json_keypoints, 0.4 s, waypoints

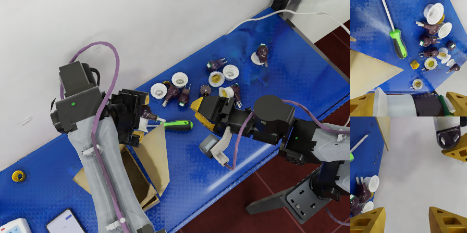R 318 -49 165, 82 51 -27, 21 18 96, 39. L 374 71 185, 7 -53 -85, 63 -64 45, 63. Camera 129 149 816, 30 -21 -93, -58 -82 0
{"right": {"points": [219.7, -110.5, 197.8, 311.3, -54.5, 136.6, 323.8, -44.1, 193.1]}, "left": {"points": [366.0, 134.5, 286.8, 400.0, 44.7, 203.8, 348.2, 97.2, 166.8]}}

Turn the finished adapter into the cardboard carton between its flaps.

{"right": {"points": [213.1, -93.9, 209.0, 313.4, -30.7, 174.6, 307.3, -17.2, 230.7]}, "left": {"points": [370.7, 130.2, 286.7, 387.6, 48.3, 198.1, 358.6, 72.2, 180.3]}}
